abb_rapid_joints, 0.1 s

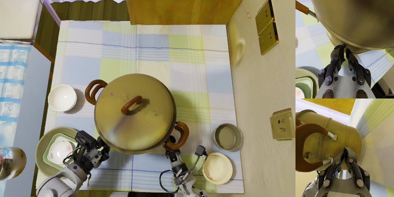R joints -108 -83 70 -92 -22 -22 -8, 358 -59 80, 93 37 -4, 7 -28 -96, 0. L joints 112 -84 -94 -114 73 -34 -26, 348 162 103, 71 -53 -46, -50 -84 19, 0. Camera 303 -4 853, 27 3 -96, 0 -100 -3
T_ROB_R: MoveAbsJ [-108.1,-82.7,69.5,-91.7,-22.3,-22.5,-8.3], vmax, fine, tool0;
T_ROB_R: g_MoveTo 0.0;
T_ROB_L: MoveAbsJ [112.0,-83.8,-94.4,-114.2,72.8,-33.7,-26.2], vmax, fine, tool0;
T_ROB_L: g_MoveTo 0.0;

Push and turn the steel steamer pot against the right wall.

T_ROB_R: MoveAbsJ [-107.9,-83.1,69.7,-91.8,-21.2,-22.2,-7.9], vmax, fine, tool0;
T_ROB_L: MoveAbsJ [107.4,-83.2,-93.5,-111.4,71.5,-34.8,-27.9], vmax, fine, tool0;
